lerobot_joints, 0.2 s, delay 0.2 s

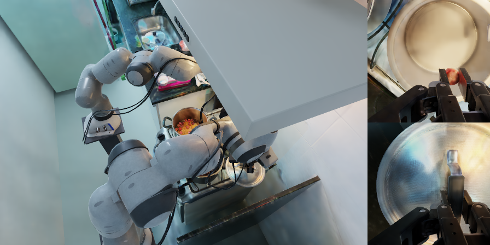R joints 1 9 8 -118 -2 127 42, 572 -267 254, 0 0 -100, 52 86 0, 17. L joints -19 51 -21 -63 17 110 7, 646 -61 201, -1 0 -100, 71 71 -1, 17. Camera 172 -550 1223, 19 52 -83, 94 -35 -1
{"right_j1.pos": 1.0, "right_j2.pos": 9.5, "right_j3.pos": 7.6, "right_j4.pos": -117.8, "right_j5.pos": -1.5, "right_j6.pos": 127.0, "right_j7.pos": 41.7, "right_grip.pos": 20, "left_j1.pos": -19.4, "left_j2.pos": 50.6, "left_j3.pos": -21.1, "left_j4.pos": -62.8, "left_j5.pos": 16.6, "left_j6.pos": 109.8, "left_j7.pos": 6.9, "left_grip.pos": 20}

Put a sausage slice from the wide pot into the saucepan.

{"right_j1.pos": 1.0, "right_j2.pos": 9.5, "right_j3.pos": 7.6, "right_j4.pos": -117.8, "right_j5.pos": -1.5, "right_j6.pos": 127.0, "right_j7.pos": 41.7, "right_grip.pos": 0, "left_j1.pos": -20.0, "left_j2.pos": 53.9, "left_j3.pos": -19.9, "left_j4.pos": -63.9, "left_j5.pos": 17.3, "left_j6.pos": 114.4, "left_j7.pos": 6.4, "left_grip.pos": 19}
